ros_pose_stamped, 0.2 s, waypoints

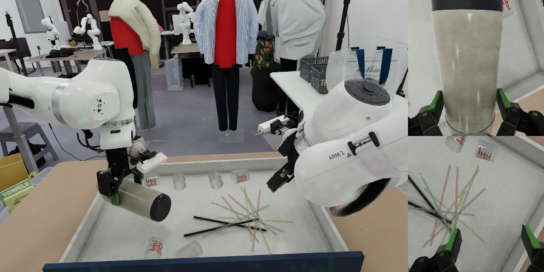R 483 -221 129, 50 20 -84, 59 -79 17, 81. L 463 186 114, -9 4 -100, -86 50 10, 73. Camera -97 -48 556, 89 4 -45, 1 -100 -7
right_pose: {position: {x: 0.4826, y: -0.2205, z: 0.1287}, orientation: {x: -0.904, y: -0.323, z: -0.280, w: 0.008}}
right_gripper: {position: 0.0812}
left_pose: {position: {x: 0.4628, y: 0.1860, z: 0.1143}, orientation: {x: 0.500, y: -0.865, z: -0.040, w: 0.027}}
left_gripper: {position: 0.0729}

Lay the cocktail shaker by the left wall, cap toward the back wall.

left_pose: {position: {x: 0.4595, y: 0.1984, z: 0.1120}, orientation: {x: 0.423, y: -0.905, z: -0.048, w: 0.025}}
left_gripper: {position: 0.0331}
